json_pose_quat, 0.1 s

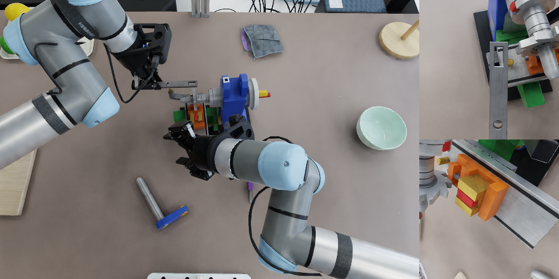R 413 61 154, 30 66 -69, -67 -37 -65, 68. L 596 114 152, -2 -26 -97, -99 13 -1, 18. Camera 211 -16 774, 34 -2 -94, 0 -100 1
{"right": {"position": [0.413, 0.061, 0.154], "rotation": [0.397, -0.827, 0.399, 0.009], "gripper": 0.068}, "left": {"position": [0.596, 0.114, 0.152], "rotation": [0.096, 0.655, -0.744, 0.090], "gripper": 0.018}}

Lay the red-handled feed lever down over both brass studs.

{"right": {"position": [0.414, 0.061, 0.154], "rotation": [0.396, -0.827, 0.400, 0.009]}, "left": {"position": [0.595, 0.113, 0.150], "rotation": [0.096, 0.654, -0.745, 0.091], "gripper": 0.001}}
